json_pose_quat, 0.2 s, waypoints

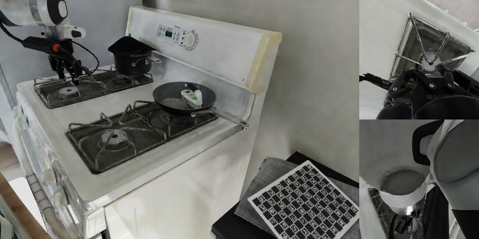R 432 391 42, -2 0 -100, -24 97 0, 66. Camera 62 -462 403, 66 53 -53, 64 -77 4
{"arm": {"position": [0.432, 0.391, 0.042], "rotation": [0.009, 0.119, -0.993, 0.000], "gripper": 0.066}}

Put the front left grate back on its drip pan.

{"arm": {"position": [0.438, 0.404, 0.041], "rotation": [0.002, 0.110, -0.994, -0.004], "gripper": 0.050}}
